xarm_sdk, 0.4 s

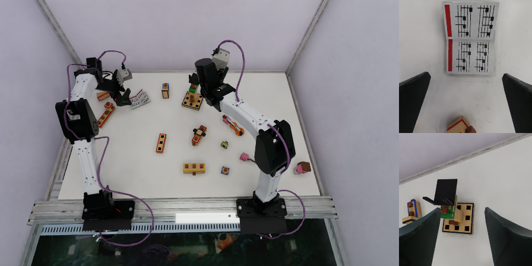R 494 -101 253, 93 -13 -34, -23 -94 -25, 53. L 535 299 64, 36 -61 -71, -87 -49 -2, 87. Camera -154 -36 928, 48 -3 -88, -2 -100 2
right.set_servo_cartesian([494.1, -101.4, 252.9, -144.1, -65.2, -46.8])
right.set_gripper_position(514)
left.set_servo_cartesian([535.0, 298.5, 64.5, -178.0, -44.8, -62.3])
left.set_gripper_position(845)

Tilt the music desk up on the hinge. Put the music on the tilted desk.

right.set_servo_cartesian([512.6, -115.8, 273.5, -122.1, -49.3, -50.1])
right.set_gripper_position(519)
left.set_servo_cartesian([529.9, 297.0, 60.5, -179.7, -44.5, -61.3])
